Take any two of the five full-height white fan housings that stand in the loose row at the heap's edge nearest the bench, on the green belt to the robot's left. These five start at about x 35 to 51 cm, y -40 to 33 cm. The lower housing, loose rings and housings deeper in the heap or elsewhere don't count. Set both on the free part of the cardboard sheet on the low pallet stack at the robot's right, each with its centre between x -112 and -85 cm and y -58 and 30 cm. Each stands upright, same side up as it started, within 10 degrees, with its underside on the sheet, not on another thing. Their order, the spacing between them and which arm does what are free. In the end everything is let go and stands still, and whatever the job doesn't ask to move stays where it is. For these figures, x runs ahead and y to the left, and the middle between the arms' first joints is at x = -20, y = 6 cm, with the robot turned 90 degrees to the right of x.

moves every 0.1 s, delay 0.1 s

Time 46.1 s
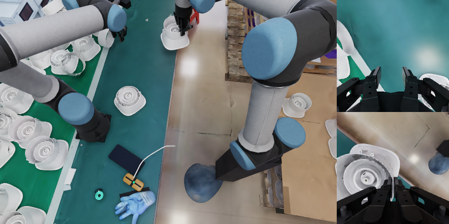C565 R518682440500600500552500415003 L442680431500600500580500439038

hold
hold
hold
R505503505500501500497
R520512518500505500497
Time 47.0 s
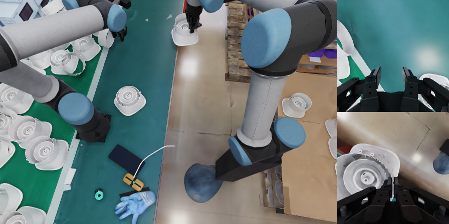C565 R535691454500600501538501407003 L442680431500600500580500439038

R584549540499520499497
R598554534499522500497
R621563529499526500497
R610558525499524500497
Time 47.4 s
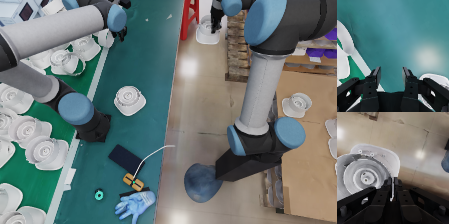C565 R571710470500600500510501400003 L442680431500600500580500439038

R615559511499525500497
R631567498499529500497
R618560496499526500497
R615559482499526500497
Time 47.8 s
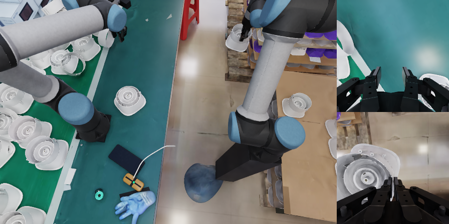C565 R617732475500600500474500403003 L442680431500600500580500439038

R622562467500527500497
R609557468499525500497
R598553457499523500497
R596553447499525500497
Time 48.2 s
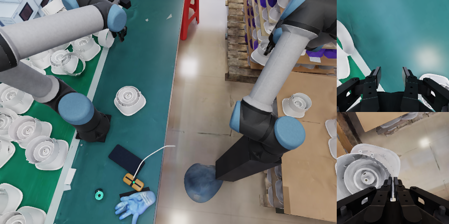C565 R656751466500600501447501415003 L442680431500600500580500439038

R585548451499522500497
R570542449499520501497
R562540446499519501497
R575548431500523501497
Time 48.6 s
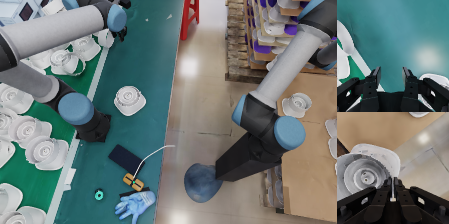C565 R685766449500600500426500432003 L442680431500600500580500439038

R551536446500517500497
R529524465499511500497
R510513483499505500497
R501506494
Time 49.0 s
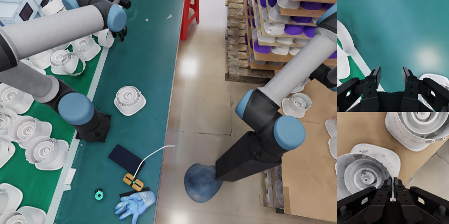C565 R704777432500600500414501449003 L442680431500600500580500439038

R498503498
R498503498
R498503498
R498503498
R499502499
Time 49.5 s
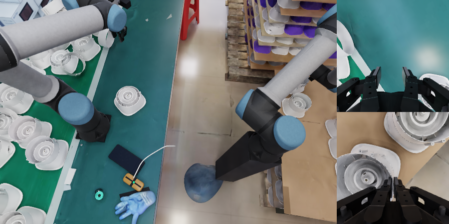C565 R704778431500600500414501449003 L442680431500600500580500439038

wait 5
R500501500
R500502500
R500503500
R500503500
R501503501
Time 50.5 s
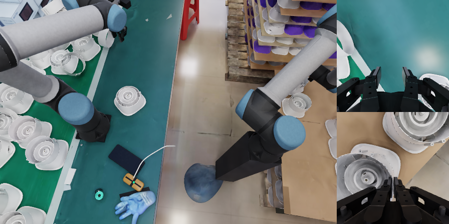C565 R703779430500600500414500449003 L442680431500600500580500439038

R501502501
R501502501
R501502501
R501502501
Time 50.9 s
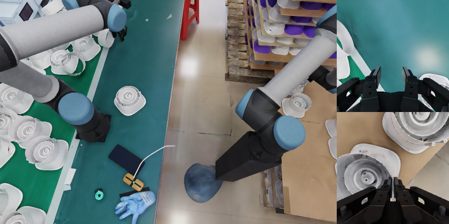C565 R703780430500600500414500449003 L442680431500600500580500439038

hold
hold
hold
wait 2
R500500500500500500535
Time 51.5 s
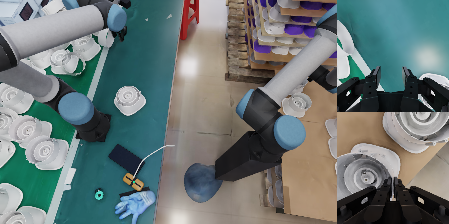C565 R703780431500600500414500449003 L442680431500600500580500439038

R500500500500500500535
R500494500500500500534
R500488500500500500523
R500483500500500500511
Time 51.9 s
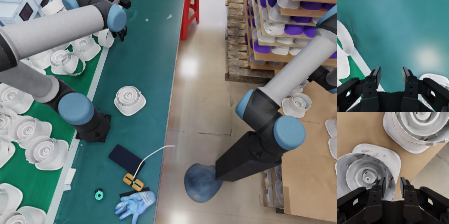C565 R703779431500600500414500449032 L442680431500600500580500439038

R500482500
R499482500
R499485499
R499485499
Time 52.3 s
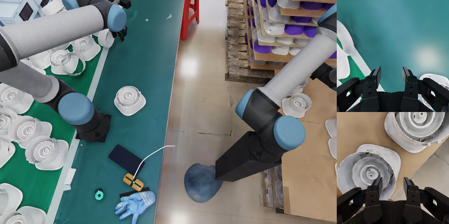C565 R704774431500600500414500449038 L442680431500600500580500439038

R499484499
R499482500
R499482500
R499481500
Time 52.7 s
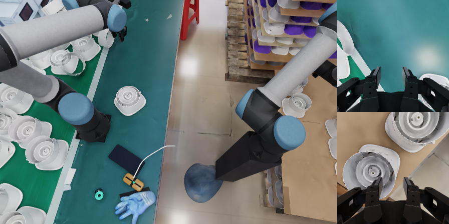C565 R704769431500600500414500449038 L442680431500600500580500439038

R499484499
R499491499
R499497499
R499498499
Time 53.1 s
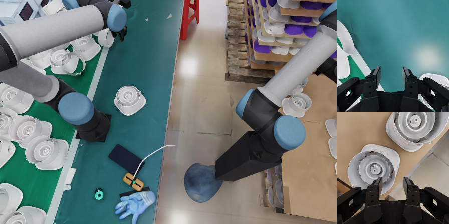C565 R704765431500600500414500449038 L442680431500600500580500439038

R499498499
R499498499
hold
hold
hold
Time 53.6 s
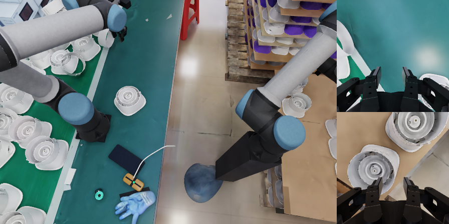C565 R703764431500600500414500449038 L442680431500600500580500439038

hold
hold
hold
hold
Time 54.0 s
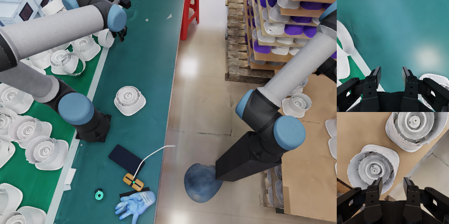C565 R703764431500600500414500449038 L442680431500600500580500439038

hold
hold
hold
hold
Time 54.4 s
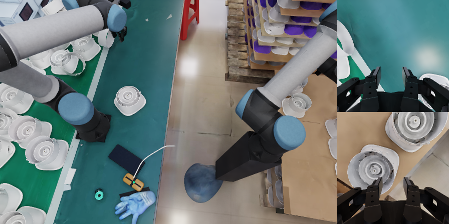C565 R703764431500600500414500449038 L442680431500600500580500439038

hold
hold
hold
hold
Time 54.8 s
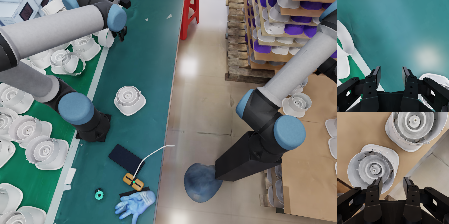C565 R703764431500600500414500449038 L442680431500600500580500439038

done
